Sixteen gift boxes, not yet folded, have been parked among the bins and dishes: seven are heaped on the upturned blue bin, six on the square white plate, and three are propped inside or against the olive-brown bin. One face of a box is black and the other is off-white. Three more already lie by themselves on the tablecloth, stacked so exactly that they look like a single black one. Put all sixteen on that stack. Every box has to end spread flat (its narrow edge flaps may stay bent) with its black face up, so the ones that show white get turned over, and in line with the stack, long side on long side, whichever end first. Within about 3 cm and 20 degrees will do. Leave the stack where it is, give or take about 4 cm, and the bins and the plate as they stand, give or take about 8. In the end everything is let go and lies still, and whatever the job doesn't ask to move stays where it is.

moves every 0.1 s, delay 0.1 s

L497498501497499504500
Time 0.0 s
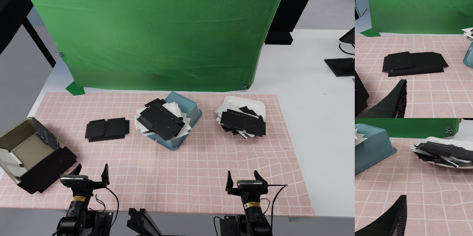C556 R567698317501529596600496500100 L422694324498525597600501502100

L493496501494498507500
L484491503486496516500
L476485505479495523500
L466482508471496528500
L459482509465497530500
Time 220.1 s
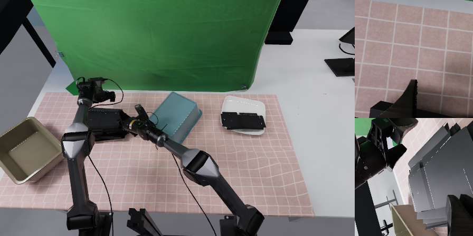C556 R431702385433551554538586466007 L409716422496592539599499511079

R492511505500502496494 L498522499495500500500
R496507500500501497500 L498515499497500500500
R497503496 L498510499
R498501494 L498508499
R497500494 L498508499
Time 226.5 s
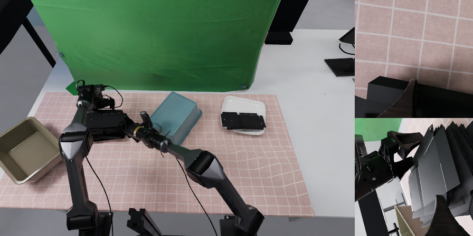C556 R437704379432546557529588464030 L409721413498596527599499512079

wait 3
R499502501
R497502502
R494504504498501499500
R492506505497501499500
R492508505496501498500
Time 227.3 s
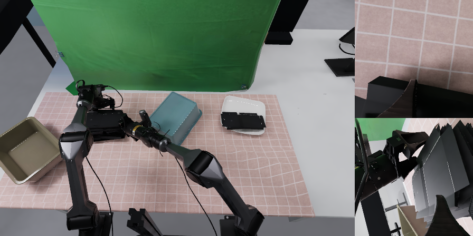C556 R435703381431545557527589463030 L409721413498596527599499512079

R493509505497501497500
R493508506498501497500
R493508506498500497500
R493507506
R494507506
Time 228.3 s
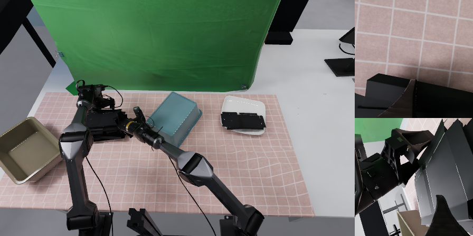C556 R428704385432548556529587461030 L409721413498596528599499512079

R501507501500501501500
R502507500501501503490
R502506499502501505490
R502504499504501507487
R502502499504501508491
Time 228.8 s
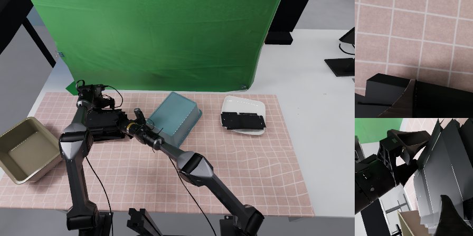C556 R428706385431545557526589462019 L409721413498596528599499512079

R502500499505501508491
R502499499506501509495
R501498499506501508491
R501497499505501508494
R501497499503500505500
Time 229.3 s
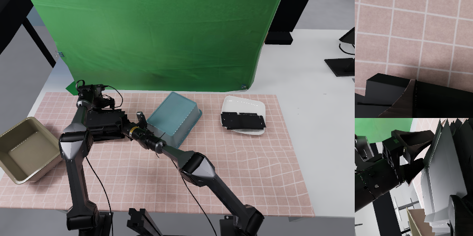C556 R429707385428532561515593468001 L409721413498596528599499512079

R501498499502500503500
R501497500
R501497500
R501497500
R501497500
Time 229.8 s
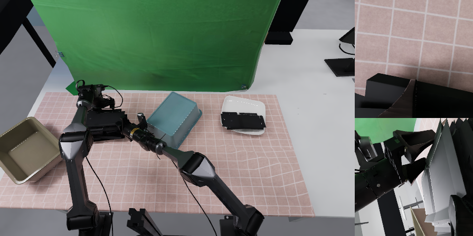C556 R429707384427530561513594469001 L409721413498596528599499512079

R501497500
R500498500
hold
hold
hold
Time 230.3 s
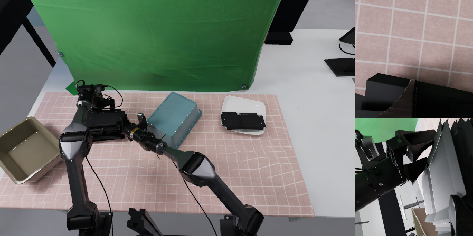C556 R429707384427530561513594470001 L409721413498596528599499512079

hold
L500498501
L499495501501500501500
L499488503503500501500
L499482504505500501500
R501500498 L494478506507501499500
R501501496 L489477508509502496500
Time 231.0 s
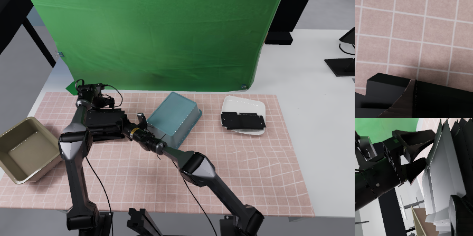C556 R429706384427529561513595470001 L409717414498595530599499511079

R501501495 L479481510511503489511
R501500494 L471484512513504484511
R500498496498499497514 L468485513514505482513
R500496499497499495514 L468487514515506481508
R500495500496498492513 L479498510510506485506
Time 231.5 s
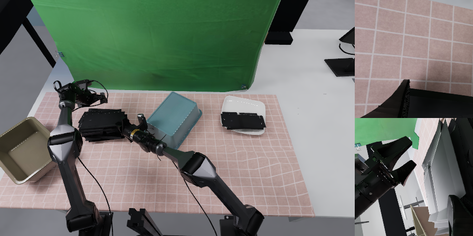C556 R429706383427530561513594469008 L399711418516589543597479507095

R500494501496498490505 L489507505506506488500
R505494498496498488510 L498515501501506492500
R510495495496498487509 L504518500499506495500
R518496489498498487509 L505515499499505497500
R524495485499497489505 L505511499499504498500
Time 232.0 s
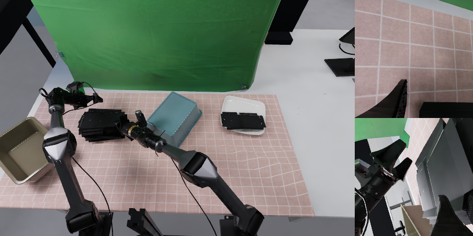C556 R431703381430543557527590465027 L394716419532583546593464500099

R531494479503497493500 L503506500499503499500
R534494476506497496500 L502504499
R531493479507498500500 L502503499
R526491482507499502500
R515494489505499502500
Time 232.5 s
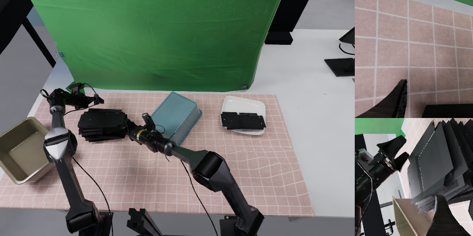C556 R443699371430543557532590472029 L395717419533583546593464498099

R507497495503499501500
R502501498
R501502499
R501503499
R501503500
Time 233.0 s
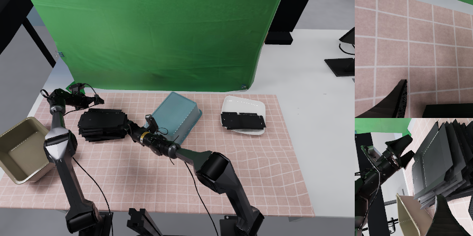C556 R444697370429540558531592475029 L395717419533583545593464498099

R501503500
R501502500
R501502500
hold
hold
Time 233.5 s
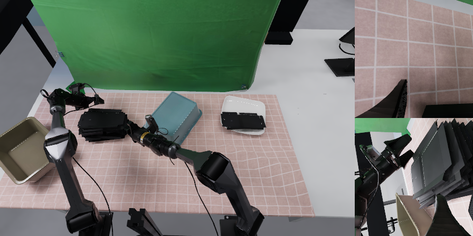C556 R444698370429541558532591475029 L395717419533583545593464498099

hold
L501501499
L503501498
L506503495499502500500
L509504492498503500500
L509501493
L509499493499502500500
L509497494499501500500
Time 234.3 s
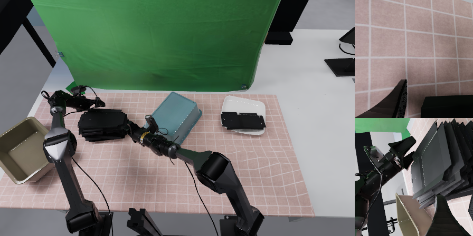C556 R444698370429541558532591475029 L397720416535584542593463496099

L510496495
L510496495499500501500
L509496495
L508497494499499501500
L506497493498498501500
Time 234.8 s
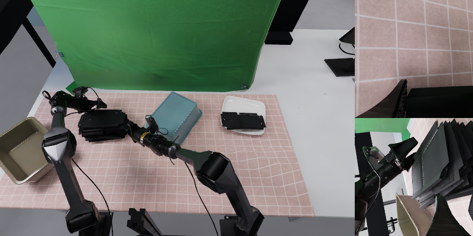C556 R444698370429541558532591475029 L400719413536584539592462496099

L505497492498498501500
L505497492498498502500
L505498492497498502500
L505498492497498502500
L505499492497498502500
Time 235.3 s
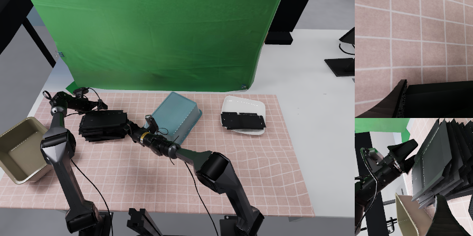C556 R444698370429541558532591475029 L402718410536585538593462498099

L504499493498498501500
L502499496
L501500498
hold
hold
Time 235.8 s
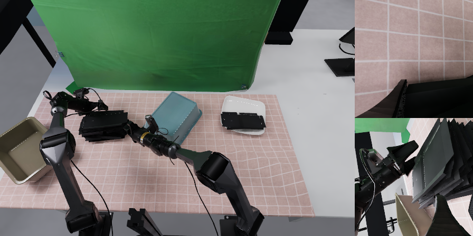C556 R444698370429541558532591475029 L402717408535586536593462499099

hold
hold
hold
hold
hold
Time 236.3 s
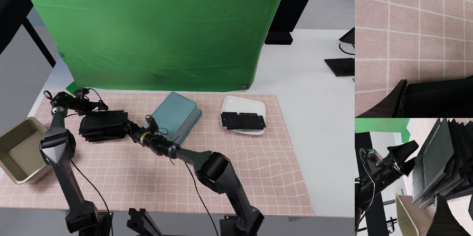C556 R444698370429541558532591475029 L403717408534587537593463500099

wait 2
R507499500499501499500 L499499501
R514500499 L499498501
R530499497498503498500 L496496503501499501500
R544498498498505498500 L494493505503499501500
R557495498499507498500 L490487508505499501500
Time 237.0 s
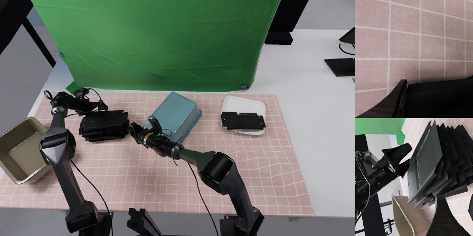C556 R453699368432545558535589471029 L402717408534587537593463501099

R563493498499508498500 L487481511507498502500
R567493498500509499500 L484474512509497502500
R567493498500509500500 L481470511511496501500
R567495499500510500500 L479463505514495502500
R566496499500511500500 L479458500517494503500
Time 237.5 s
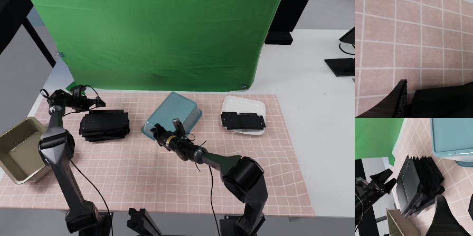C556 R481698365442550564534587464029 L398710411531584545594465501099

R566499500501512500508 L483459489515495511500
R567502502501512500508 L487463481512495518500
R567504504501514500511 L494472473507497528494
R567504505501515500507 L499480469503499536494
R566504505501515500510 L505487466501504543491
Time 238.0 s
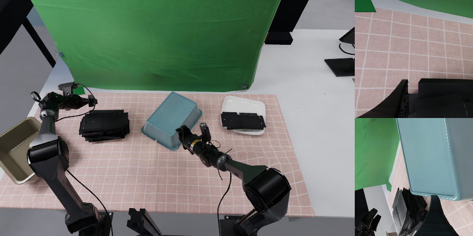C556 R510699365456552573529585457043 L394696402506581558600491502094

R567505505501516501507 L507489464502507547494
R567505505501517501510 L509489460506516547490
R567505505501518501507 L511486458510523545492
R566507506501518500507 L515484455513531542488
R566509507500519500500 L518483454514535538492
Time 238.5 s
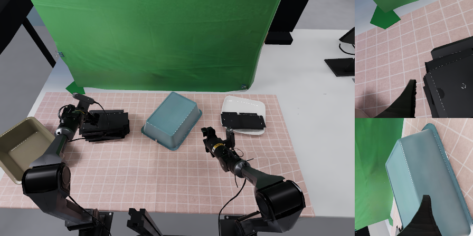C556 R540703366477553582517585450057 L398694382472568568583553482077

R565512509500519500500 L521483452515537538488
R565514511499519501500 L522484455514535533491
R542510508499512501500 L515487468512524527500
R542514508498512501500 L515488467513521528492
R549517510498514501500 L514486460516521530492
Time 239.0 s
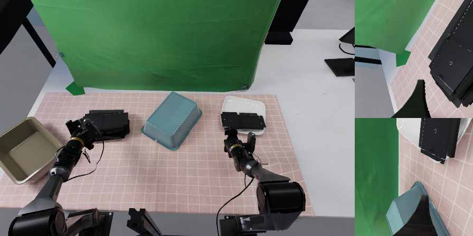C556 R564707369497555584504584445059 L405689364485543589539585465061

R556518512498516501500 L515486457513521527491
R555516513500515501500 L517488461509520525494
R541509512501511501500 L515492473504515517495
R530506511502507501500 L510496482501510511500
R515502509502503501500 L505498491500505505500
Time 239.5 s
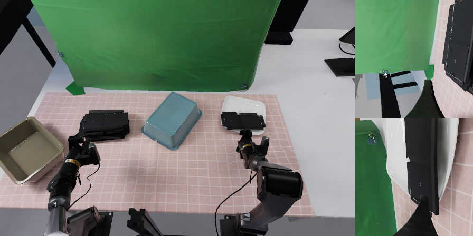C556 R584715371513558580492581442059 L410684349497527596501596473050

R507499507 L501499496
R501498506
R501498506 L498500501
R501498506 L498500501
R500498506 L498500501
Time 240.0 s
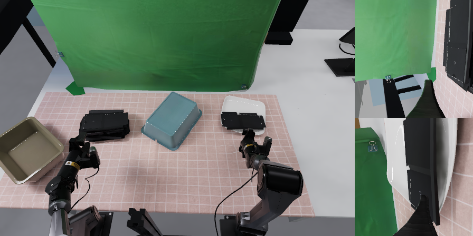C556 R586715371513558580492581443059 L411684348499527596499596473050

R500498504 L498499501
R500499502 L498499501
hold
hold
hold
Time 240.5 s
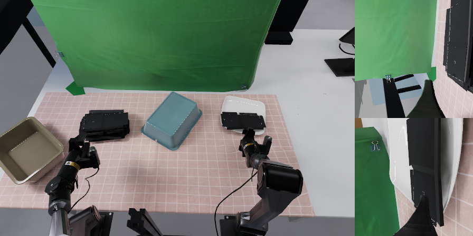C556 R586714372513557581491582444059 L410683348499527596499596473050

hold
R504501507499501500500
R508502514498501500500
R513505523496502500500
R516508527494502500500
R513509526494502501500
R510508524495501501500
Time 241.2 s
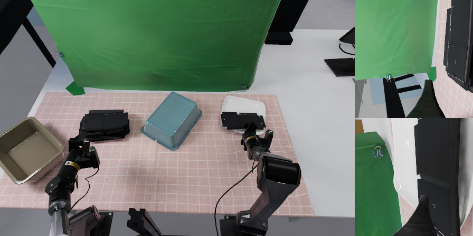C556 R590715381514558580490582443059 L410683348499526596499596474050

R506508519496500500500
R504508516497500500500
R503509514
R502509513
R502509513
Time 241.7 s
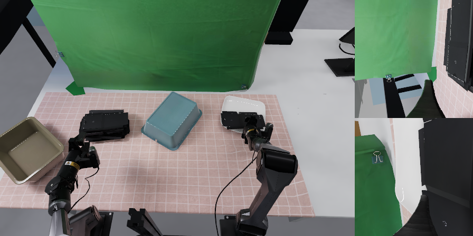C556 R593717391515559579490580441059 L410683348499526596499596474050

R501508513
R500507510
R499506507
R498505503
R497503500499500500500
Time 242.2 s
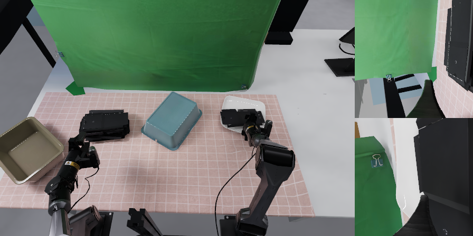C556 R595719396515560579490580441059 L410683348499526596499596474050

R497501497503500499480
R497499495506500499480
R497498494510500498470
R496497493513500498479
R496496494515500498477
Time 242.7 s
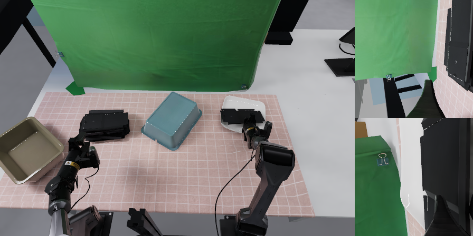C556 R594718395516551584491586450021 L410683348499526596499596474050

R497495495516500498485
R497493494511500498488
R498492493507500498500
R498484488504500499500
R497475484505500499500
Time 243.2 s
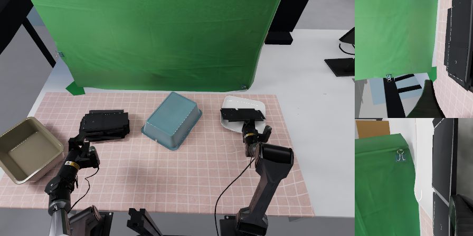C556 R593716393516538591493592463001 L410683348499526596499596474050

R497469483506501498500
R498469483507501498500
R499479488504500499500
R500489493
R500496496
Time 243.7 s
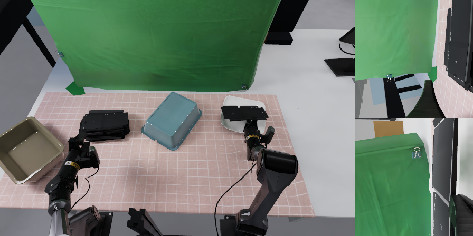C556 R593706388517531594494595469001 L410683348499526596499596474050

R499499496
R499499496
R499499496
R499499497
R499499498
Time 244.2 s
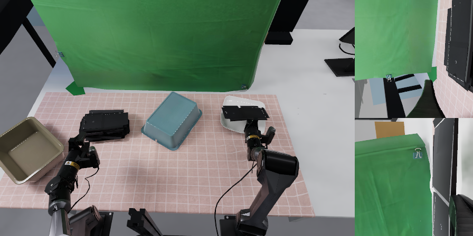C556 R593705388517531594494595469001 L410683348499526596499596474050

hold
hold
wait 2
R496499499 L505500500501500494500
R491498497500500499500 L511500500502500488500
R482495493500500498500 L525501501504501473500
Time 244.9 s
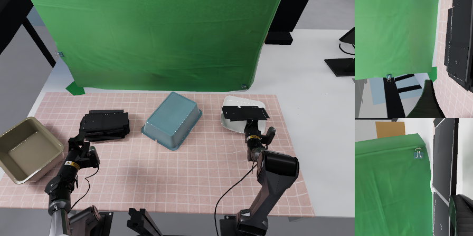C556 R592705387517531594495595469001 L411682349499525597503597475050

R474493490501500497500 L537503501505503460500
R467490487501499496500 L547505500503504448500
R463488485502499496500 L552504500500506442500
R459485484502498496500 L556504500495507438500
R457483483503498496500 L557505500491508437500
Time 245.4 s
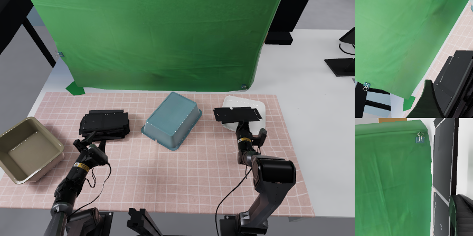C556 R577701382515530594500595470001 L431681349520515597560576476050

R456483482503497496500 L558507500485508437500
R455484482502497496500 L559507500481508438500
R456484482502497497500 L561507500477506439500
R456484482502496498500 L563506501474505441500
R456485481501496499500 L564504502471501443500
